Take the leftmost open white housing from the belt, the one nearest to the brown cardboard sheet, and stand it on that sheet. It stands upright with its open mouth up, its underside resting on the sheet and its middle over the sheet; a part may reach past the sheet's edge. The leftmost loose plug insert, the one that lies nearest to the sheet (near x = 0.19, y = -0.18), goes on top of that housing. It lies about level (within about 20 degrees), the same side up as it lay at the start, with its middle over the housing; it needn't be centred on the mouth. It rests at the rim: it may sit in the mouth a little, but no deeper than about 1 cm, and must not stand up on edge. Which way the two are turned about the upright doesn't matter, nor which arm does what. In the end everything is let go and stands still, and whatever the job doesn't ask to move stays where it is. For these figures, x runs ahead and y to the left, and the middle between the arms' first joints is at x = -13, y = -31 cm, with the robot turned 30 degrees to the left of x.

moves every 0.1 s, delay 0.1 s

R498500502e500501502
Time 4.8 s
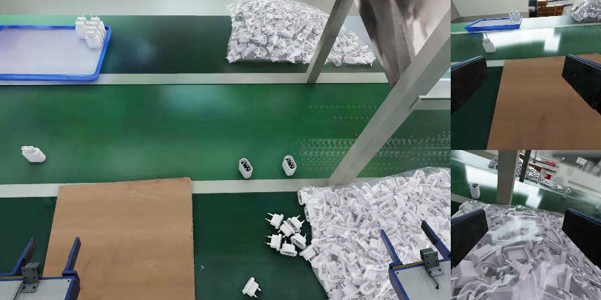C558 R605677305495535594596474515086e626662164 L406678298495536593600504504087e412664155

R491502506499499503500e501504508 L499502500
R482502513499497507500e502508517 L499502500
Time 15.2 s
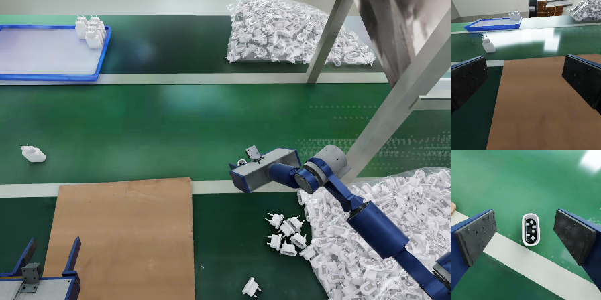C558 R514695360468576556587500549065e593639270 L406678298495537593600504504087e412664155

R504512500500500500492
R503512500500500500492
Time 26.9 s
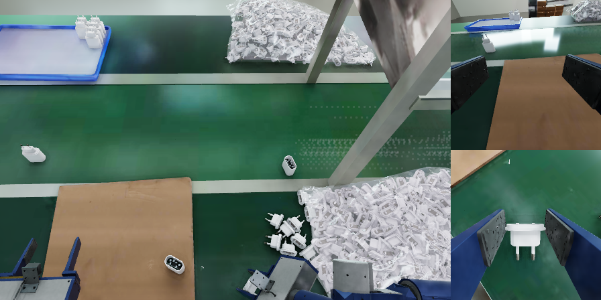C558 R514702280457585530557500582043e618641266 L406678298495537593600504504087e412664155

R499498500
hold
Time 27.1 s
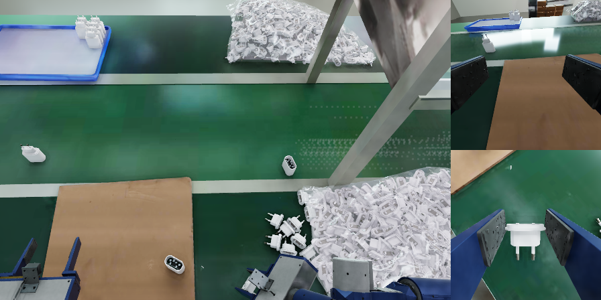C558 R513701280457585530557501582043e617641267 L406678298495537593600504504087e412664155

hold
R493498504501500500500e494503500
R475494515503499501500e478509498
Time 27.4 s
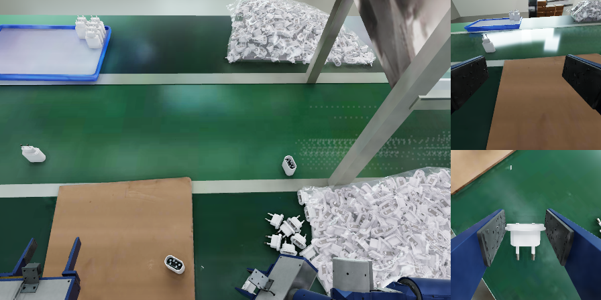C558 R513700281457585530557500582043e616641267 L406678298495537593600504504087e412664155

R453488525505497502500e458515495
R441485526504496501500e444517491
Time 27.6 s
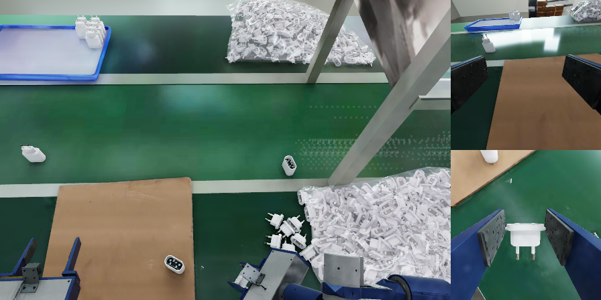C558 R506698285456584532556498583043e610643266 L406678298495537593600504504087e412664155

R436485522502496501500e434516486
R439487512499496500500e433512481
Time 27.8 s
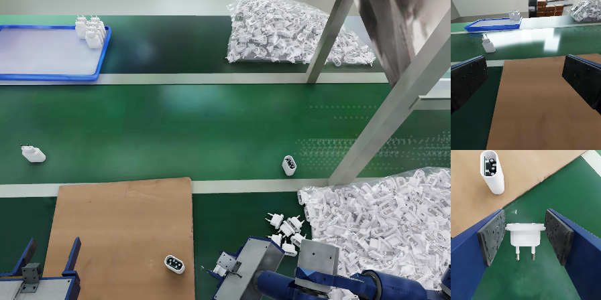C558 R492695291454582533553496584043e598647264 L406678298495537593600504504087e412664155

R447490502496496500500e438505480
R460495494495496500500e453501482
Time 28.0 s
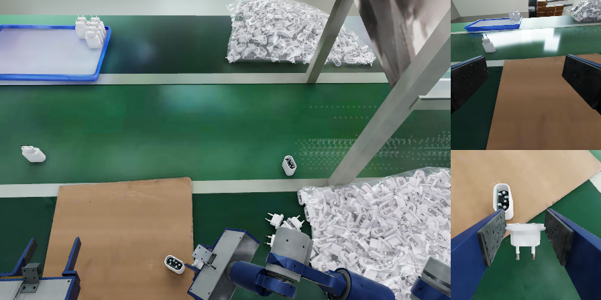C558 R480693293453583531551496586043e585649260 L406678298495537593600504504087e412664155

R475498494496498499500e470499488
R490499496e487499495
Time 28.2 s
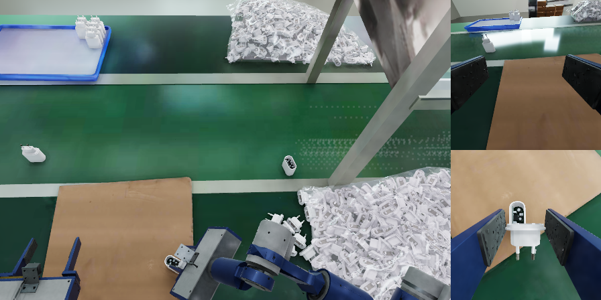C558 R473692291453584527549499587043e576649256 L406678298495537593600504504087e412664155

R498499499
hold
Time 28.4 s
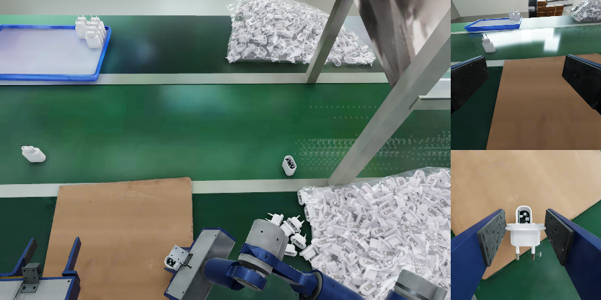C558 R471692290453585526548500588043e574649255 L406678298495537593600504504087e412664155

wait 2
R495501502
R490502505
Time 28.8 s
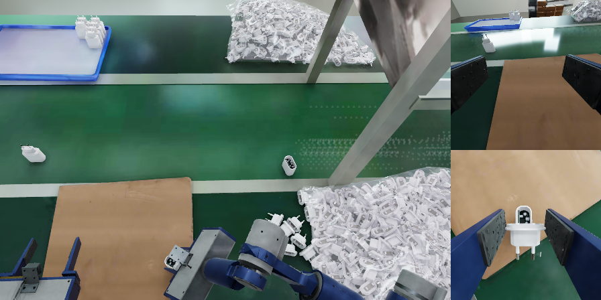C558 R471692291454585526548500587043e573649255 L406678298495537593600504504087e412664155

R493501503
R494502502
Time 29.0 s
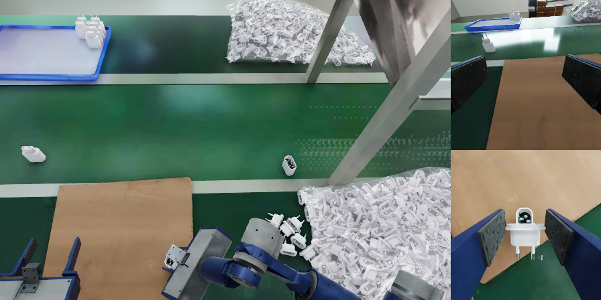C558 R470693291454585525548500587043e572648255 L406678298495537593600504504087e412664155

R493503504500499501500
R493503503
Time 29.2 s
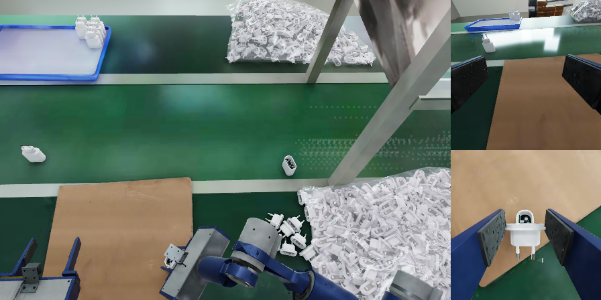C558 R468694292454585525548500588043e571648254 L406678298495537593600504504087e412664155

R497502501
R498502501
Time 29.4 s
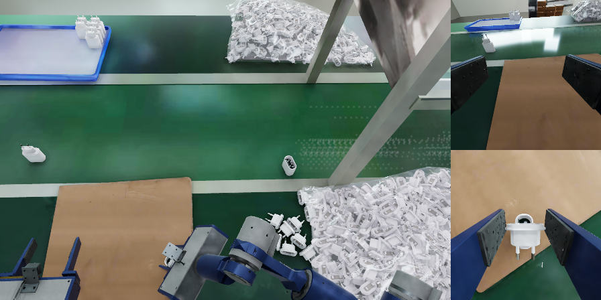C558 R467694292453585525548500588043e570648254 L406678298495537593600504504087e412664155

R498504501
R498504501
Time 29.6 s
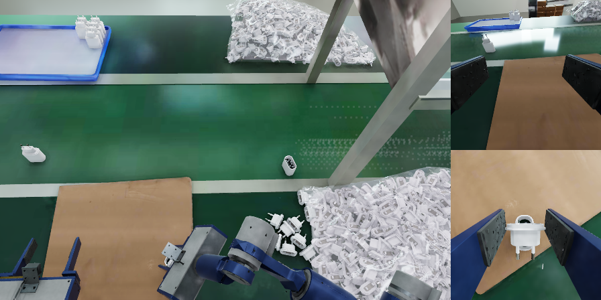C558 R467695292453585525548500588043e570647254 L406678298495537593600504504087e412664155

R498504501
R498504501
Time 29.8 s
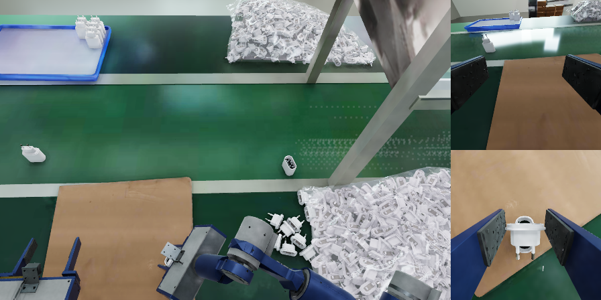C558 R466696293453585525548500588043e570647254 L406678298495537593600504504087e412664155

R498502500
hold
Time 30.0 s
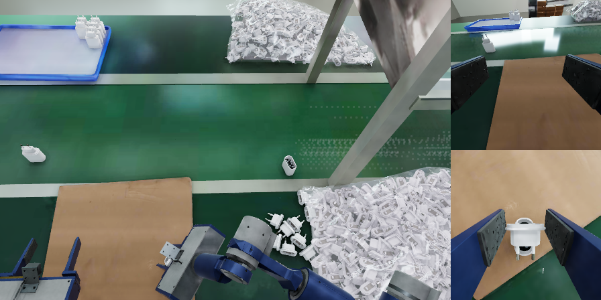C558 R466696293453584526548500588043e570647254 L406678298495537593600504504087e412664155

hold
hold
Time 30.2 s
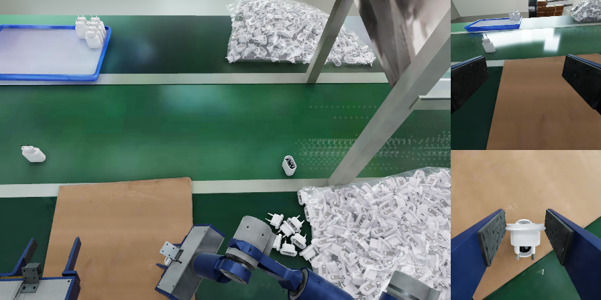C558 R466696293453584526548500588043e569647254 L406678298495537593600504504087e412664155

hold
R500501501499501500515
R500501501499501499516
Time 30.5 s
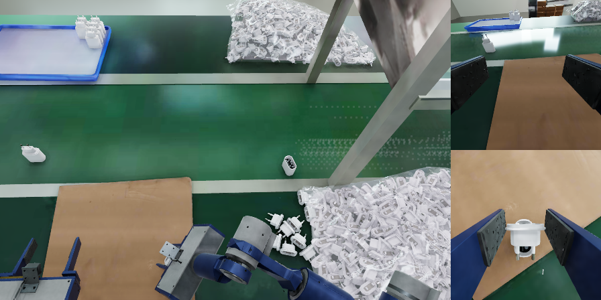C558 R466696293453584526548500588048e569647254 L406678298495537593600504504087e412664155

R500495500500500499514
R500488500500500500508
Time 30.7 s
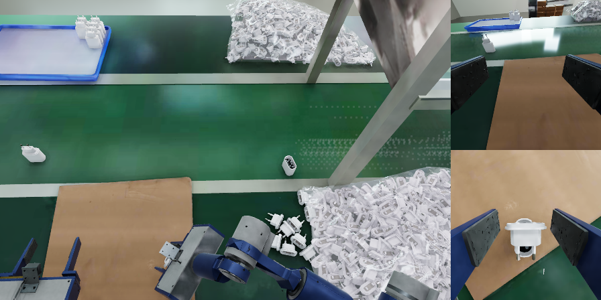C558 R466696293453585525548500588061e569647254 L406678298495537593600504504087e412664155

R502487499
R503487499
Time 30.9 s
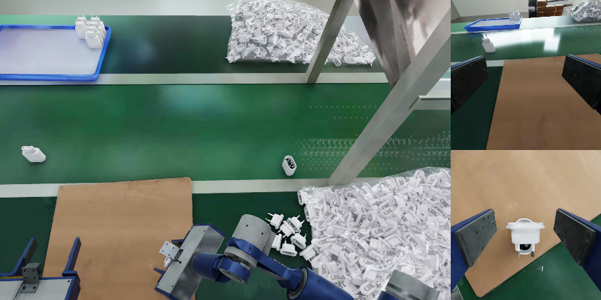C558 R466694293454585525548500588066e569646255 L406678298495537593600504504087e412664155

R504488498
R505488497
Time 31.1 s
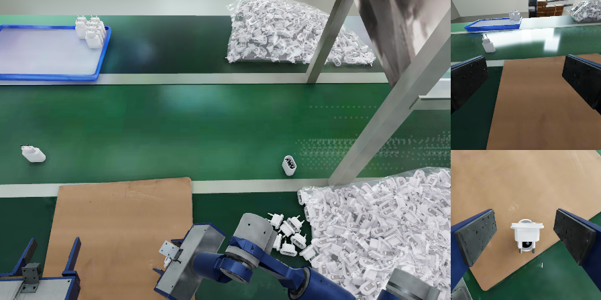C558 R466691292453585525548500588066e569646255 L406678298495537593600504504087e412664155

R507489497
R507490497
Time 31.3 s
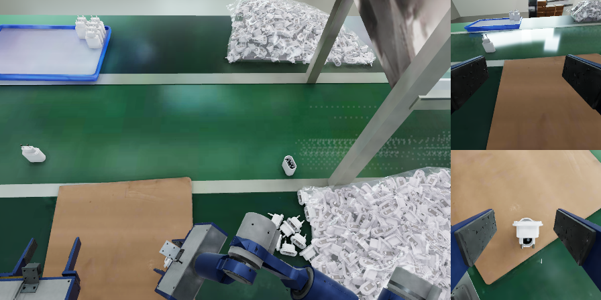C558 R467688291453585525548500588066e569646256 L406678298495537593600504504087e412664155

R508491496
R508492496
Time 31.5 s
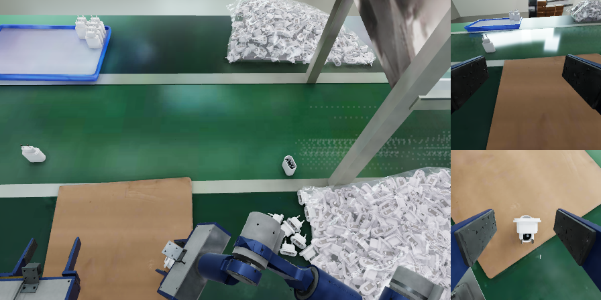C558 R469686291453585525548500588066e570646256 L406678298495537593600504504087e412664155

R505496498
hold
